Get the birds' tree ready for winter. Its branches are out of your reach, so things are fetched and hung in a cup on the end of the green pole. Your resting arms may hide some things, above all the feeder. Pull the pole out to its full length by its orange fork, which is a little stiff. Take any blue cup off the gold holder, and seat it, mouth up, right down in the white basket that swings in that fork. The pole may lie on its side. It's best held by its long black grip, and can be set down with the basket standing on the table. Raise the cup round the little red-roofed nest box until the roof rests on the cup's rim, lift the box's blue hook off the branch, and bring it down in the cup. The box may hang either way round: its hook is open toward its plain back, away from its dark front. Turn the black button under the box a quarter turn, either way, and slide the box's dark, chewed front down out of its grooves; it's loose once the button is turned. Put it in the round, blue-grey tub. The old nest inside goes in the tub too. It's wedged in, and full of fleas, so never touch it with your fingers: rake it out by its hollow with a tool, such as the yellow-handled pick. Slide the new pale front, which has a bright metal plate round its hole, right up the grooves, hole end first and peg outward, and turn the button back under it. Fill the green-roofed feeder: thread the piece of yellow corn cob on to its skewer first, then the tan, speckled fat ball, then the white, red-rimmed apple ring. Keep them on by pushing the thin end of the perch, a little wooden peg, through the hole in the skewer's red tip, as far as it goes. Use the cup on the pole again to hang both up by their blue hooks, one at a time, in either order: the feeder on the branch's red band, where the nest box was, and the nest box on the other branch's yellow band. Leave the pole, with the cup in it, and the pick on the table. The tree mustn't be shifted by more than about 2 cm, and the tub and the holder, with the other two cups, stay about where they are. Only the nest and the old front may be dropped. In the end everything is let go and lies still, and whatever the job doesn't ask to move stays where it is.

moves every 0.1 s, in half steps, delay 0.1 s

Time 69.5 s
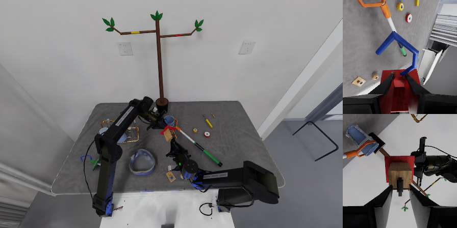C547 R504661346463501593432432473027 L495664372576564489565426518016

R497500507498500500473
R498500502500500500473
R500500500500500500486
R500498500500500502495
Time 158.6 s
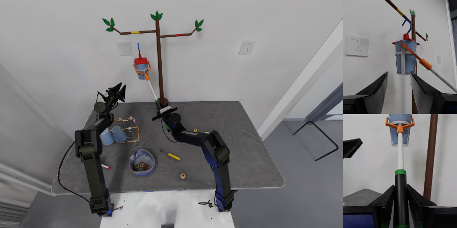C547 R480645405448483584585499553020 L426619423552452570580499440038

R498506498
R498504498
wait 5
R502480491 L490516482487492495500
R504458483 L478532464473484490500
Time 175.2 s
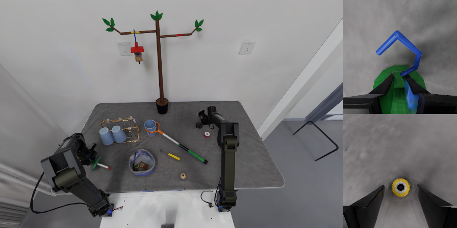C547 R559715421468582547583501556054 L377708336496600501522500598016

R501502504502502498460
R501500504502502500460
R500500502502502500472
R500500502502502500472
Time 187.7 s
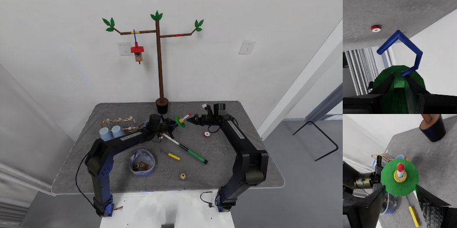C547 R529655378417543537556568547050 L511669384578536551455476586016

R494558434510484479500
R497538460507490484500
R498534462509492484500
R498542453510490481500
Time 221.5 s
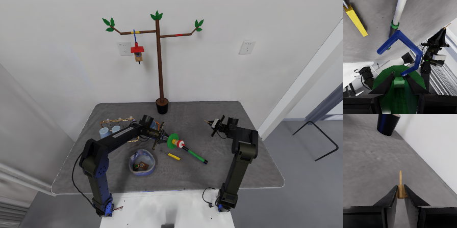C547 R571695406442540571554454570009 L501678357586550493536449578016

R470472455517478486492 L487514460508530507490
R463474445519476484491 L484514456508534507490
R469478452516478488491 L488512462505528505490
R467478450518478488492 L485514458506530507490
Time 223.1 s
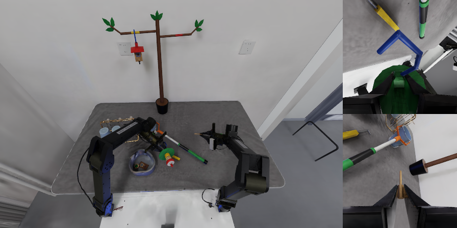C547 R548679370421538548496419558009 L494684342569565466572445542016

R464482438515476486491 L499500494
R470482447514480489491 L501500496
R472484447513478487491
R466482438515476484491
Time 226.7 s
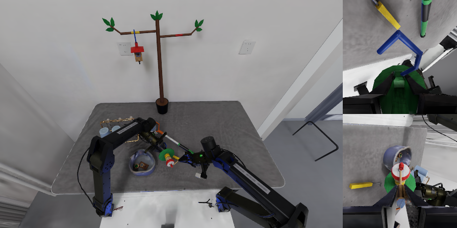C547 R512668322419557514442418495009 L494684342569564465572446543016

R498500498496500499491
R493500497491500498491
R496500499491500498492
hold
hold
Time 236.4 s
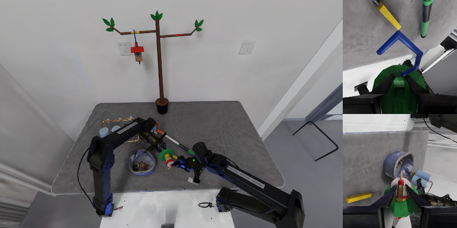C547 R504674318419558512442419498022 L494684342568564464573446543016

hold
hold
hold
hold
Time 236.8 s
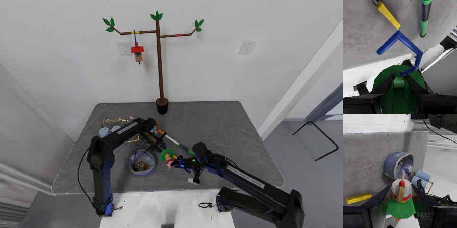C547 R504674317419558511441419498033 L494684341569563464572446543016

R524482497
R550464493
R541472491
R536490496490504502500
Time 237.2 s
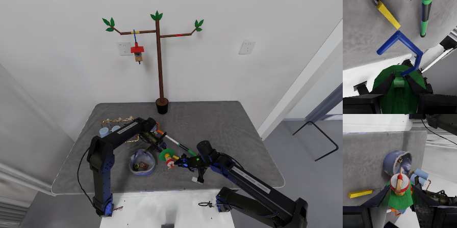C547 R509670317419557512442418497033 L494684341569563464572446543016

R540496506483512506500
R532506517478518511500
R517518523472522514500
R510528528468524515505 L490480519516500507490
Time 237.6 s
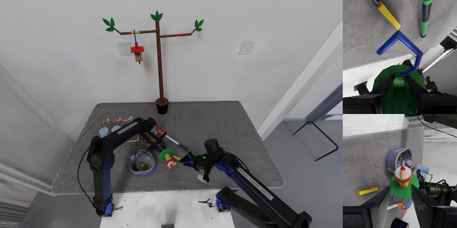C547 R515670319417555513446416510033 L494684341568564464573446543016

R509526533467526516505 L480460539529500512490
R510526535467526517505 L474446549538500516490
R510526535467526517500 L471448547539500518490
R509526533469526517500 L469458548537500521490
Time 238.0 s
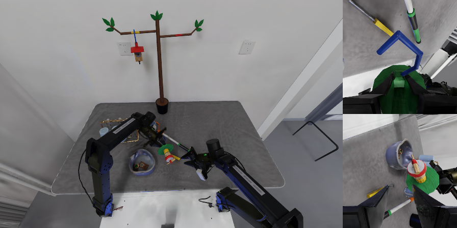C547 R517675325415550516458417535039 L491676348563574477576445533016

R509524533469526517500 L469462548539500518490
R510524535467528517500 L470468550539500518490
R510524535467528517500 L468470552541498518490
R510526535467528517505 L469472554541498520490
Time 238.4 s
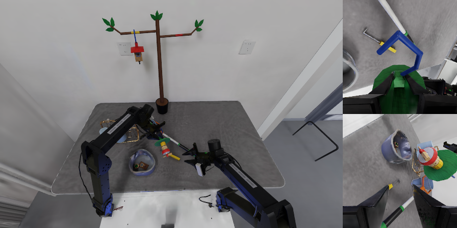C547 R519680332414545521473422557039 L486669357555584496583447520016

R510526535469526517505 L472472557543500519490
R512524534469526517505 L472472559543500517490
R512524534469528517500 L472472559543500517490
R512524534469528517500 L474472559545500517490
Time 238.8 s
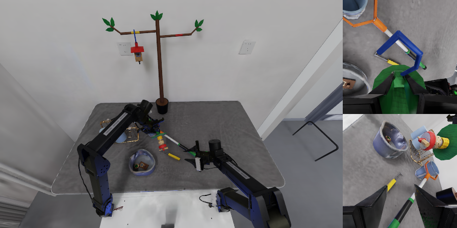C547 R521686338413542527492434575045 L481664366545588516588454508016

R512526536469528517500 L472472561545500519490
R512524536469528517500 L472474561545498519490
R512524536469528517500 L472478561543498519490
R512524536469528517500 L472476561545498519490
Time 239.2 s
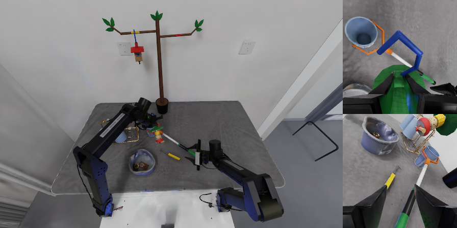C547 R523691344415540534511450586045 L477660376535585538593463497016

R512526536468528515500 L473474563545500519490
R514528538468530515500 L471474564547498518490
R515528540468530515500 L473476563547498518490
R517528539468530515500 L471478564547498518490
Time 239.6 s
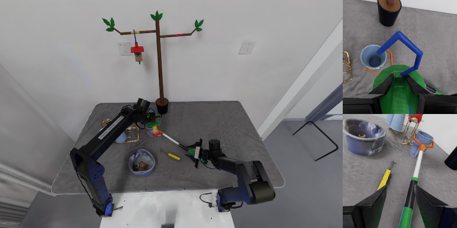C547 R525696350417539539529471591045 L472657385527577558596475489016

R514526538470530515500 L471480566547498518490
R514522538472528514500 L472484561545498517490
R514516534478524513500 L477484552540496514490
R512514528482520510500 L481484543535496511490
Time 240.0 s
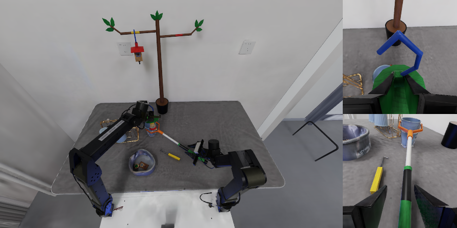C547 R527701355420540544544490589045 L469657393521565573598487484016

R508508517489514506500 L486482530524498507490
R505502511497508503500 L488484527522498505490
R503500505 L487486525519496504490
R505502503 L487490523520496506490
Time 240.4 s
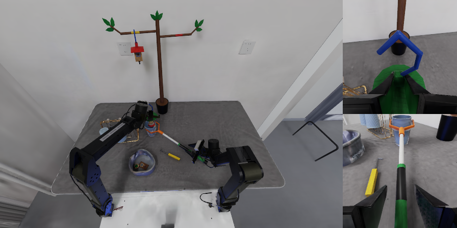C547 R528703358421540547551500586045 L466657398518555582598495482016

R505502503 L487488523520496506490
R505502503 L489490523517496504490
R502502502 L489488523517496504490
L488492521515496505490
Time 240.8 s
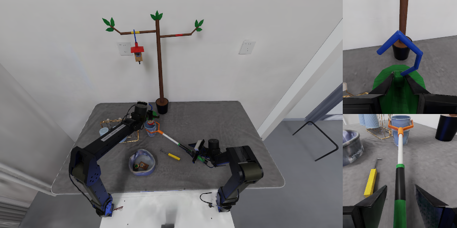C547 R528703359422540548552500585045 L465657401516549586598499482016

L491494514511498504490
L494494510508498500490
L495492507506496501490
L495492507506498499490
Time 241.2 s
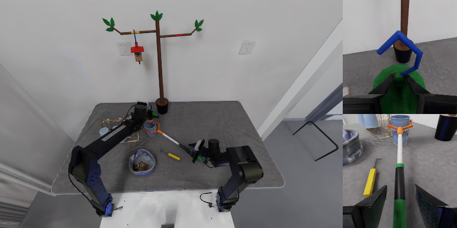C547 R528703359422540548552499585045 L464657402515546587598501482016

L495492507506496499490
L497494505
L498498502
hold
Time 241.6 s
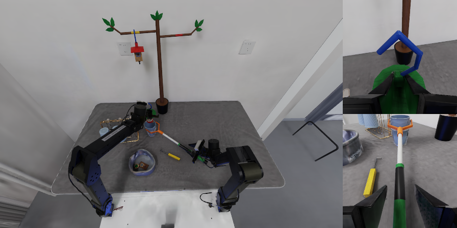C547 R528703359422540548552499585045 L464656403514544589599501484016

hold
hold
hold
R482508510 L500516500498502498490
R463516520 L500532500495504497490
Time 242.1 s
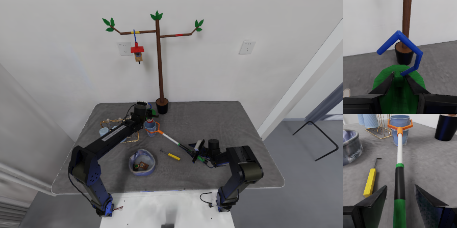C547 R528703359422541548553500585045 L464657403514544589599501484016

R455516528502502500496 L502548500496506499490
R454514533 L504554499
R472506522502502500460 L506552501
R490500510502502502460 L506550501
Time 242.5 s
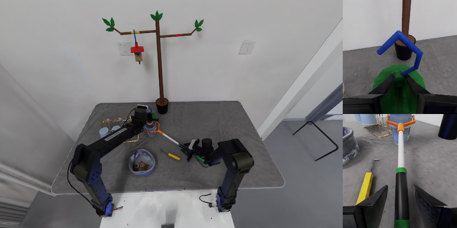C547 R520707363423541548553500585036 L463666403515546587598501483016

R499496504502500502471 L507548503
R498498502500500500481 L505544503
R498498500500500500481 L504528501
R500498502500500500481 L506522501
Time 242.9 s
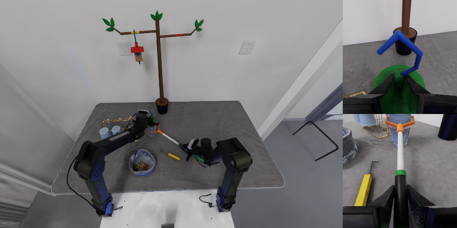C547 R519707364423541549553499585020 L463676403515546587598501483016

L506520501
L504524501
L504520501
L504512501
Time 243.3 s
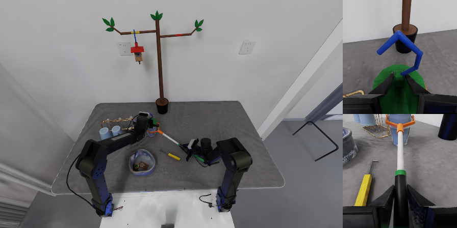C547 R519707364423541549553499585020 L463680403515546588598501483016

L504512499
L504514499
L504516499
L504516499
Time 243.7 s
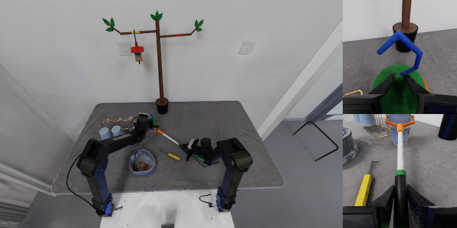C547 R519707364423541549553499585020 L463682403515545588598500483016

L504508499
L504504499
hold
hold
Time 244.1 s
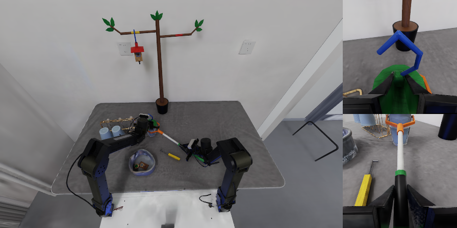C547 R519707364423541549553499585020 L463683403515545588598500483016

L504502499
L504502499
hold
L502502500500500498524
L502500500500500498524
L500500500500500500520
L500504498
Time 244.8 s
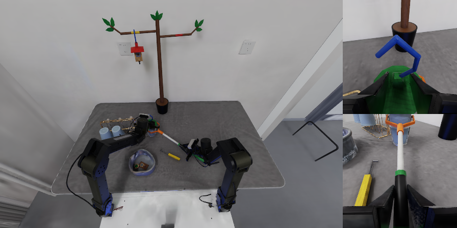C547 R519707364423541549553499585020 L464683403516544588598500482035

L500504498
L498504498
L498504498
L494490473
L490478445
L491474457
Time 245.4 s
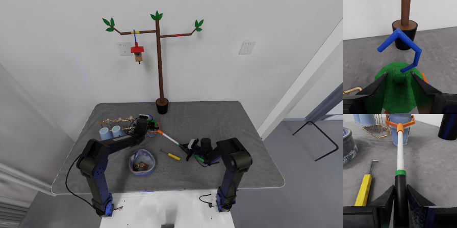C547 R519707364423541549553499585020 L463684401516546588598500482038

L491466459503502497500
L483464450505504497500
L486462456505504497500
R498478500 L484440465514514491500
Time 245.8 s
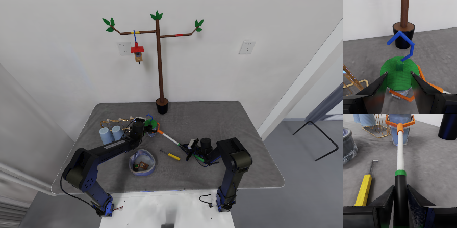C547 R519707364423541549553499585020 L460677391518543588598500480038

R498458500500500502490 L476422464522522487500
R498442502503502505490 L479400486532528485500
R495432505508502508490 L490394508533530484500
R493434508512508510490 L501408522530530485500
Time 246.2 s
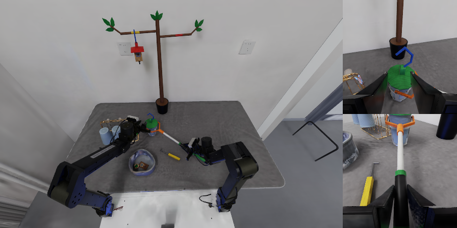C547 R521703363424543549555501583020 L456663387532530590595495468038

R494442510513514512490 L506410527528528488500
R496454509513514512490 L508422527525522491500
R495456513513516513490 L506428529523520491500
R493452516517518513490 L506426536522520489500
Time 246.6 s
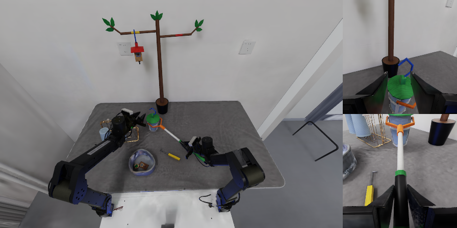C547 R521697363428539557562501578020 L456649392547513587588493454038

R494448518518518515490 L506426536522520489500
R492448520519518514490 L508430537522520489500
R493448522519518512490 L509432543520520489500
R491446523521518512490 L508432547520520489500
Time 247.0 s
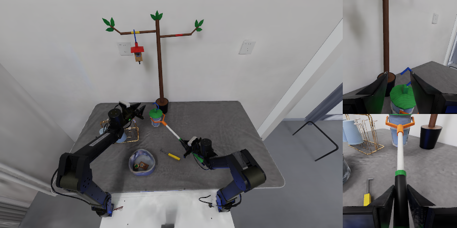C547 R520694365433534566571501571020 L457638400557499582582494443038

R494452520519514510490 L506452529515514493500
R495452522519514512490 L509460533513512493500
R493450522519516512490 L512456546513512493500
R491446524521520512490 L511450559514514491500
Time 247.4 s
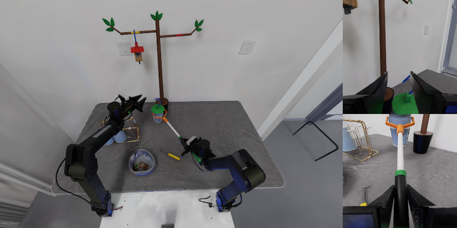C547 R519691367439530573576500564020 L459629408564488576576496435038

R493450522519516510490 L507466540509510494500
R493448526519516512490 L509468541507510494500
R492444528521518512490 L514462552509510494500
R489436533523520513490 L514464563511512494500
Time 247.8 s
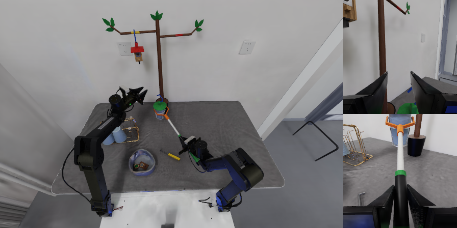C547 R518690369445527579582499557020 L461621418568480570571499430038

R492438528521516514490 L507482543505508495500
R491436535524522515490 L502494518
R487432542526528515490 L501496504
R484424549528532514490
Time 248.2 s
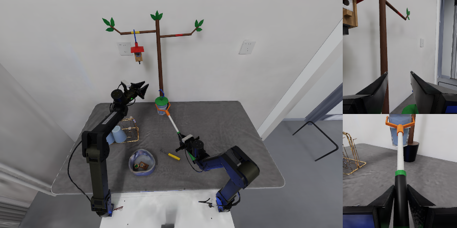C547 R515686373453522585587497549020 L462618425570475567569500427038

R487418554530534516490
R490420557530536516490
R488426558528536514490 L500504502
R488428558528536514490
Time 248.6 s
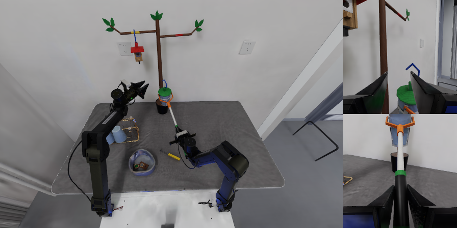C547 R511680382468511594595495532020 L462618425570475566569500427038

R490428559527534512490
R493428561527534510490
R493430563527534510490
R492434565524536509490
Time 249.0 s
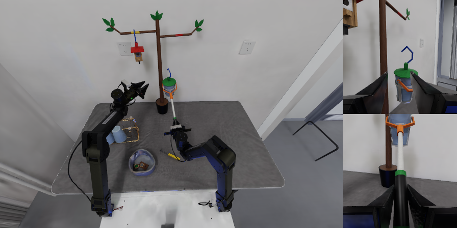C547 R508674392485501599599494515020 L462618425571475566568499427038

R492436565524536509490
R498450539518522506490
R501452533515518505490
R498452537515518505490
